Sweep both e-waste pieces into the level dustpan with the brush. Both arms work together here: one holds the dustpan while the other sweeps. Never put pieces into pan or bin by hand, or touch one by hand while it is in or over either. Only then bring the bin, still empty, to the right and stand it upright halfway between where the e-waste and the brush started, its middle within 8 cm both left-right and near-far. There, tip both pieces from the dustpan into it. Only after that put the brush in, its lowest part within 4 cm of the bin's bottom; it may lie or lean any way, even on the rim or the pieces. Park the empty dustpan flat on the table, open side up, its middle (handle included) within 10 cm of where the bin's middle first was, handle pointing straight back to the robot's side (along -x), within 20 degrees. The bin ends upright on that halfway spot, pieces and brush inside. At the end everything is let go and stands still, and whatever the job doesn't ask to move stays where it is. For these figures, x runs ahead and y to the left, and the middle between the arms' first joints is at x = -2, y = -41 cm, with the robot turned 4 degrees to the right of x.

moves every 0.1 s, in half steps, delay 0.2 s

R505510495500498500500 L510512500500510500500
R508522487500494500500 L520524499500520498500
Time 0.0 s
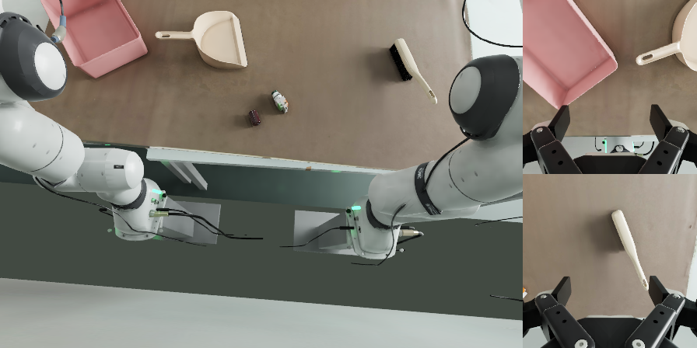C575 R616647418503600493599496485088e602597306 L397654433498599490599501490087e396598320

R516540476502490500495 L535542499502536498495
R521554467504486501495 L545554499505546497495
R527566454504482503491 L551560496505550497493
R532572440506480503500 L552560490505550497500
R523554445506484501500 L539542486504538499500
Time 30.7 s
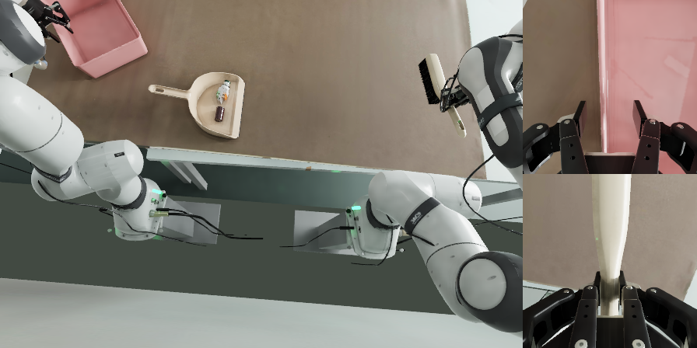C575 R634688348501600500599499511021e600612233 L333716431513599508584484552054e382603331

L502494498500500500463
L502494498500500500479
L502494498500500500486
L502494498500500500495
L502494498500500500495
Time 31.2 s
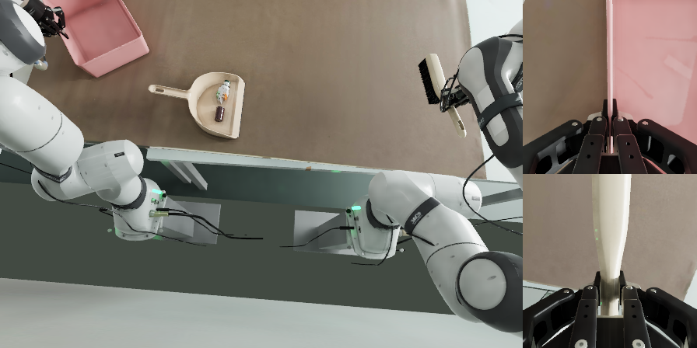C575 R634688348501600500599499511021e600612233 L333717431513599508584484552005e382603331

L502494498500500500495
L502494498
L502494498
L500496498
hold
L500474498
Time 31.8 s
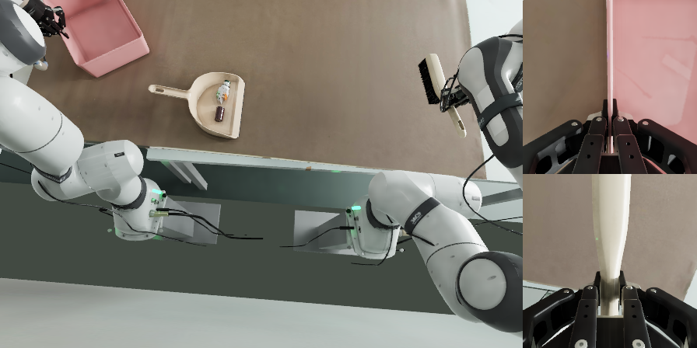C575 R634688348501600500599499511021e600612233 L334716431513599508584484551005e382603331

L502450498
L506410499
L506376499
L519356497
L530350492497500504495
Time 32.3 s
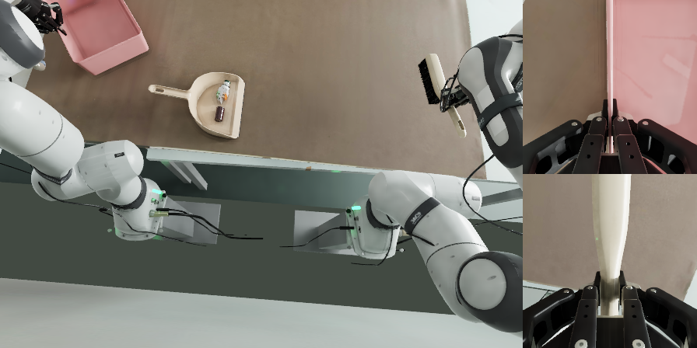C575 R634688348501600500599499511021e600612233 L335709430515598509584483551005e383602327

L551386488495502505495
L565424484495502505495
L575458483495502505495
L554484488495500505495
L557498483495500505495
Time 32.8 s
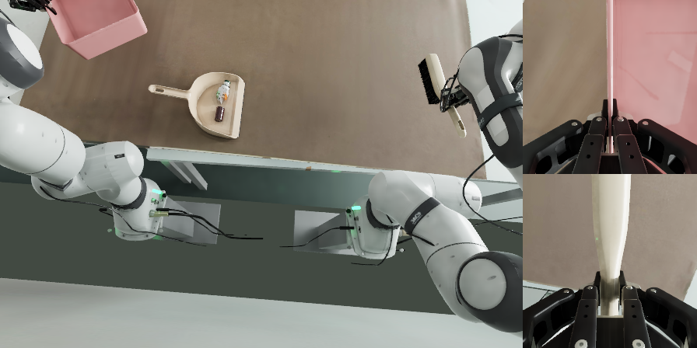C575 R634688348501600500599499511021e600612233 L345686428516598509585481548005e388598316

L562504477495502505495
L575504475497502508495
L558500479499502508495
L562498479499500508495
L564498480501500508495
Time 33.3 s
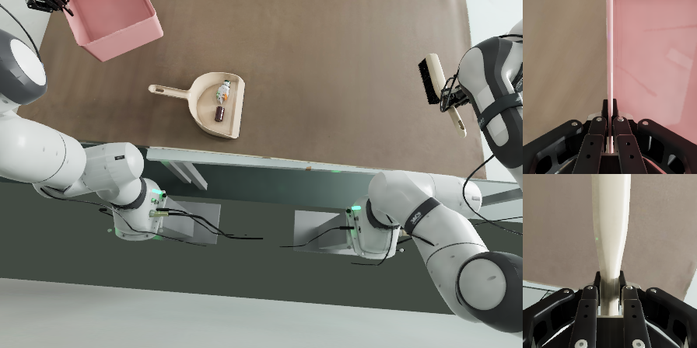C575 R634688348501600500599499511021e600612233 L361685425517598507587481545005e391597309

L572500481501502508495
L555500486501500508495
L559500485501500508495
L563498486501500508495
L573498485503502509495
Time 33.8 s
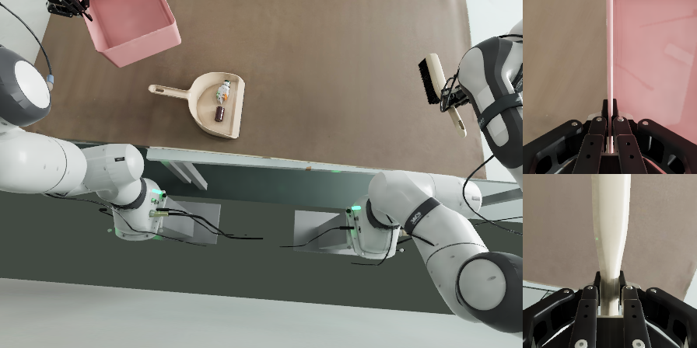C575 R634688348501600500599499511021e600612233 L375685421517598506589482543005e394596302

L556498489503500509495
L560498489503500507495
L565498488503500507495
L577498486503502507495
L562496491
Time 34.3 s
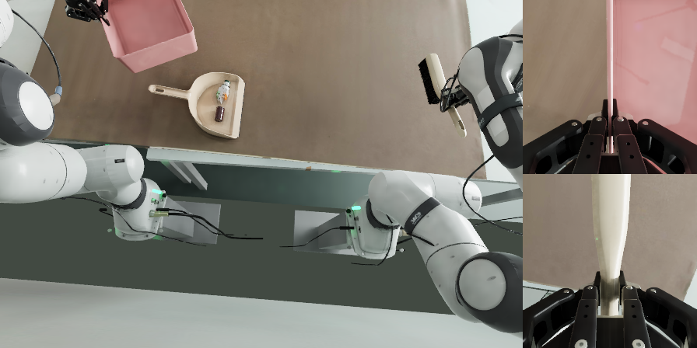C575 R634688348501600500599499511021e600612233 L387686417517599505590483540005e396596297

L566496490
L570496491504500503495
L581496488
L566496494
L570494493504500501495
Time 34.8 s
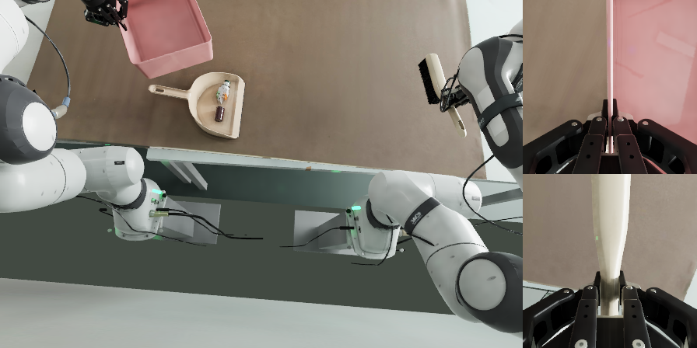C575 R634688348501600500599499511021e600612233 L402686413515599504592485536005e398596292

L576494494
L588494492504500501495
L572494495
L574494493504500501495
L576494492504500499495
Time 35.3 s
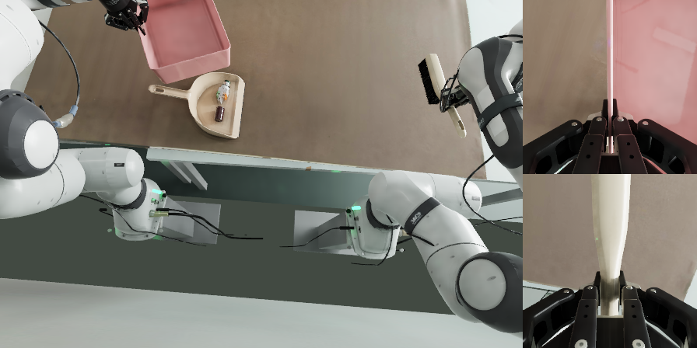C575 R634688348501600500599499511021e600612233 L416686410514599503593485533005e399597289

L588494492504500499495
L572494495
L574494493504500501495
L578494494
L590496492504500499495
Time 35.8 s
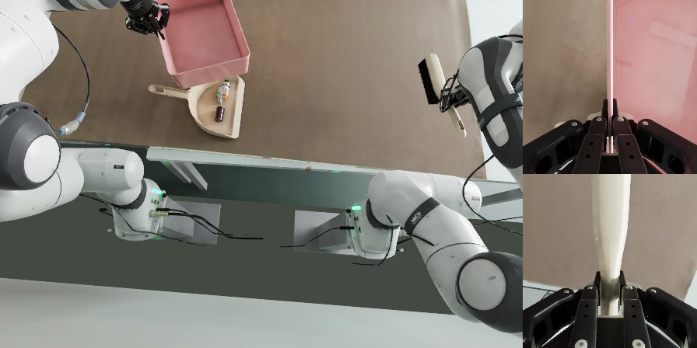C575 R633688348501600500599499511021e600612233 L430686406514599503594486530005e400597288

L574494495
L578494496504500499495
L580494494504500499495
L592494494504500499495
L577492498
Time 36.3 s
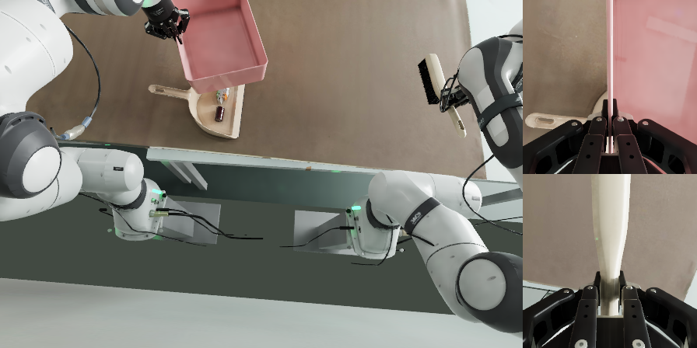C575 R633688348501600500599499511021e600612233 L443687403514599503595486527005e401597287

L581492498502500498495
L587492501503502496495
L601490502
L586490505
L592492506499500496495
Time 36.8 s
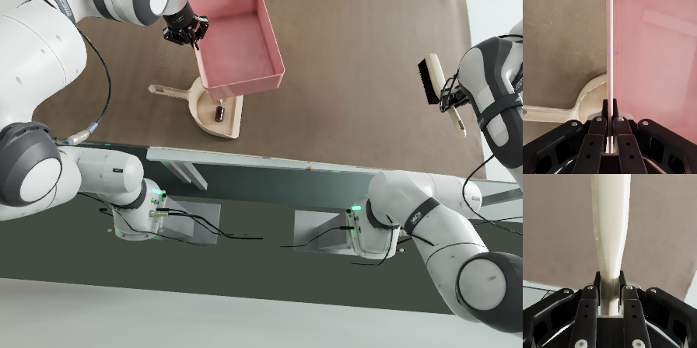C575 R633688348501600500599499511021e600612233 L455687398513599504596486524005e401597286

L598496507499502496495
L612496507
L597498513497502495495
L599498511
L602498510499502496495
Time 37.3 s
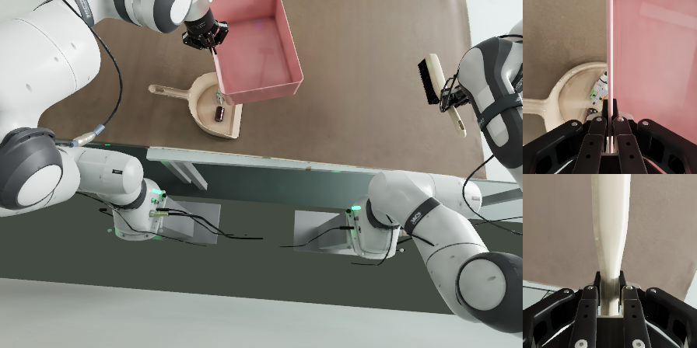C575 R633688348501600500599499511021e600612233 L469687394513599504597486521005e403597287

L612496507499502496495
L595496511
L595496511498502498495
L599496511500504500495
L608498511
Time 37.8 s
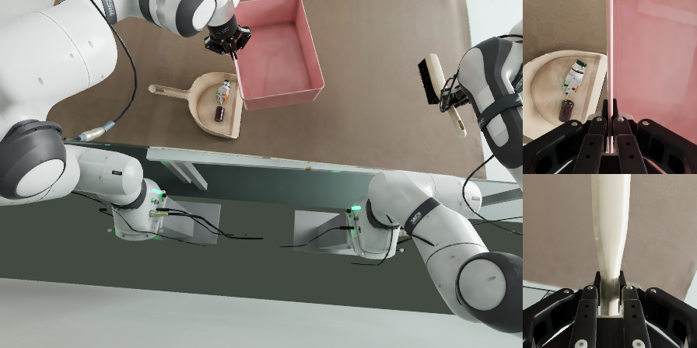C575 R633688348501600500599499511021e600612233 L484687390515599503597485518005e405597293

L593498513
L597500511498502498495
L601502512498504498495
L612502509
L597502513
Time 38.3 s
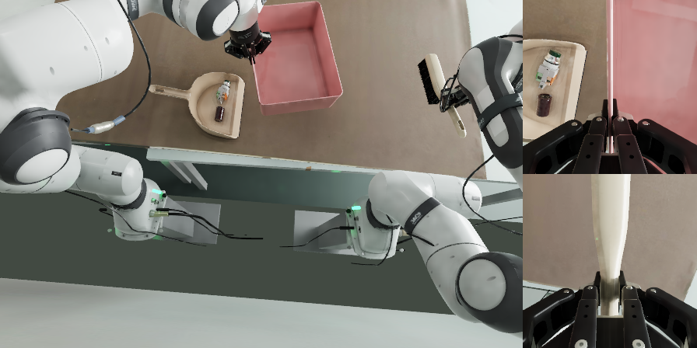C575 R633688348501600500599499511021e600612233 L497687387514599502598486515005e407597299

L601508512499502496495
L603516512501502496495
L612520509501502496495
L596516509
L598524507
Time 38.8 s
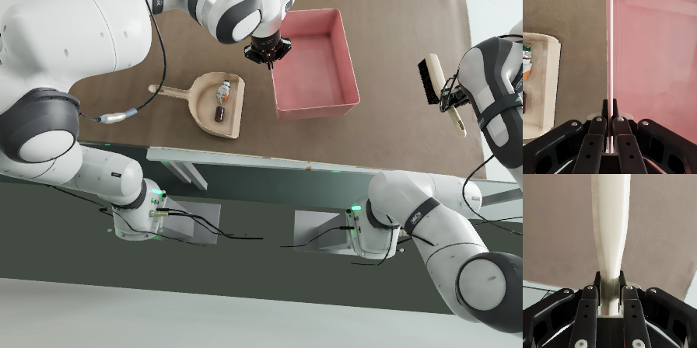C575 R633688348501600500599499511021e600612233 L511690384513599503598486512005e410598308

L597532511499500496495
L604540508
L592532508497500493495
L588534510497498493495
L579532514497498493495
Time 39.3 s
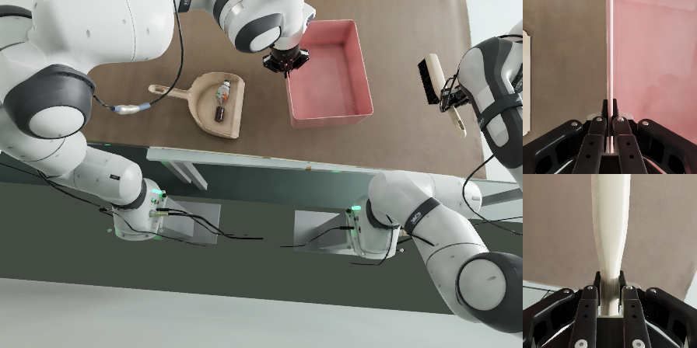C575 R633688348501600500599499511021e600612233 L523696381512599503599487510005e415601319

L572530517499496494495
L568526517499496494495
L562522518499496494495
L553514520501496494495
L549510522501496494495
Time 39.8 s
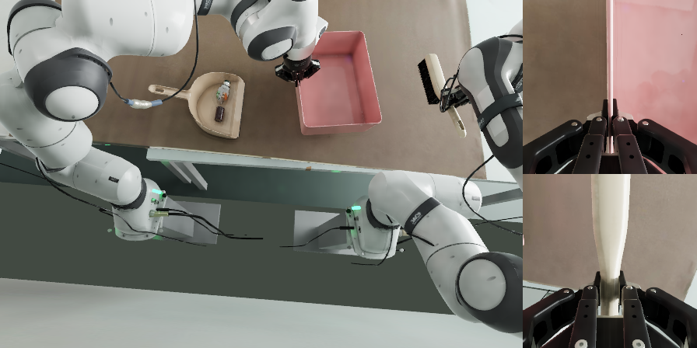C575 R633688348501600500599499511021e600612233 L531703379513599501599487509005e419604327

L545506523501496494495
L545506523501496494495
L545508523501496494495
L545510521501496494495
L543510523501496494495
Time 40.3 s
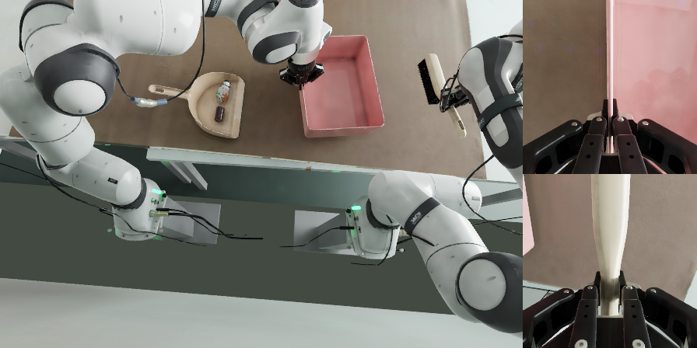C575 R633688348501600500599499511021e600612233 L534706378513599501599487509005e421606330

L541506523501494494495
L537500524501494494495
L534496526501494494495
L532496525501496494495
L532496525501496494495
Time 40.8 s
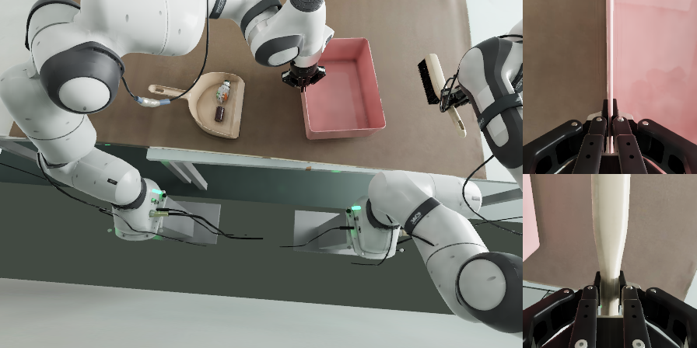C575 R633688348501600500599499511021e600612233 L536708377513599501599487509005e422607332

L529498521501496494495
L524500514
L515500506
L506498501
L500496498
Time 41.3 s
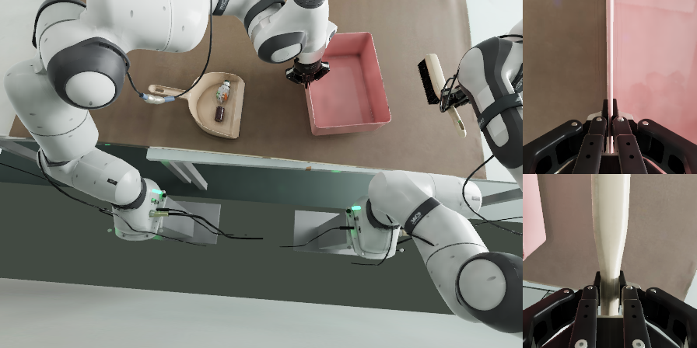C575 R633688348501600500599499511021e600612233 L539708381515599502598485511005e423609334

L496494497
L494494497
L494496497
L492496499
L492496499
L492496501
L492496501
L492496501
L492498499
L492500499
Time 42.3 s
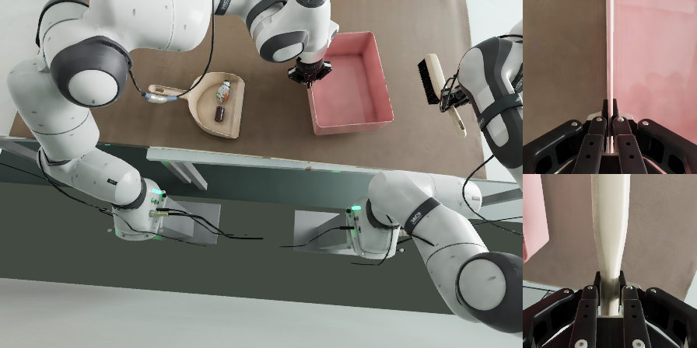C575 R633688348501600500599499510021e600612233 L541708381516599502598484511005e424610335

L492502499
L492504499
L492504499
L494502499
hold
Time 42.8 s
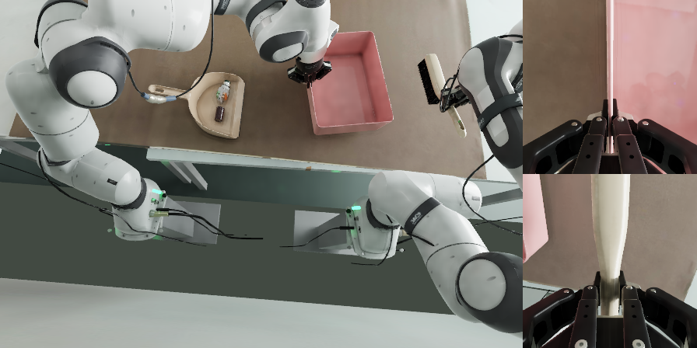C575 R633688348501600500599499510021e600612233 L540708381516599502598484511005e424609335

hold
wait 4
L500516498
L500530500
L502542500
L505548505
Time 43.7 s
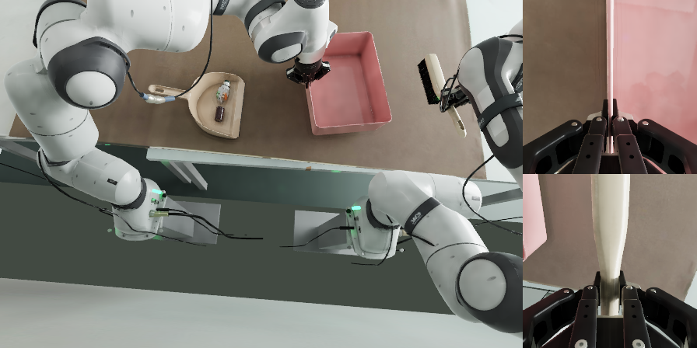C575 R633688348501600500599499511021e600612233 L539708380515599502598485511005e424609334

L509544507
L513540508
L515530508
L517524509
L519518509
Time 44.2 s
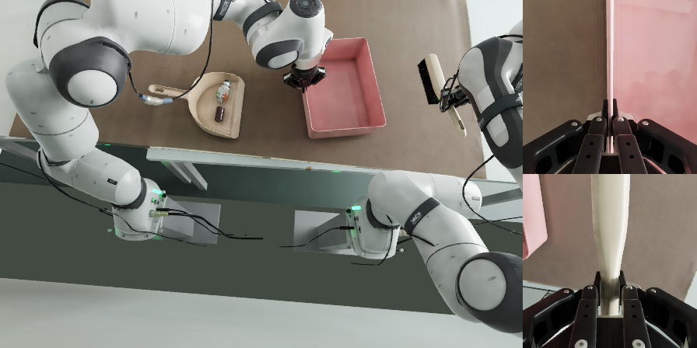C575 R633688348501600500599499511021e600612233 L537714380514599502598486511005e424609335

L517516509
L517516509
L517516507
L515514506500500498538
L514512502498500500538
